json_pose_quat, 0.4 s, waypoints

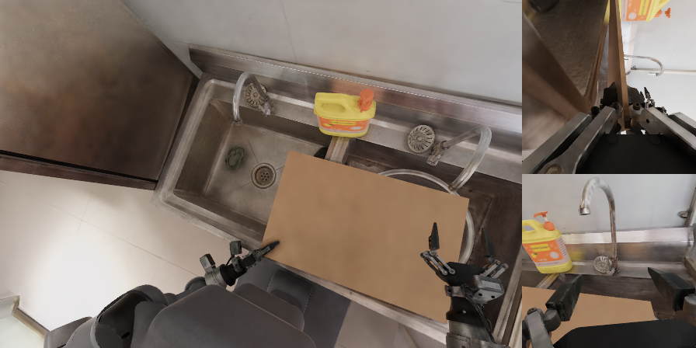R 419 -334 180, 93 25 -28, 25 -97 -1, 88. L 199 51 53, 81 -57 -12, 10 -7 99, 8. Camera 350 -87 863, 4 31 -95, 36 -89 -28
{"right": {"position": [0.419, -0.334, 0.180], "rotation": [0.081, -0.794, -0.100, -0.594], "gripper": 0.088}, "left": {"position": [0.199, 0.051, 0.053], "rotation": [0.588, 0.665, 0.344, 0.305], "gripper": 0.008}}

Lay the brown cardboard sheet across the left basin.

{"left": {"position": [0.198, 0.057, 0.056], "rotation": [0.595, 0.659, 0.344, 0.306], "gripper": 0.000}}
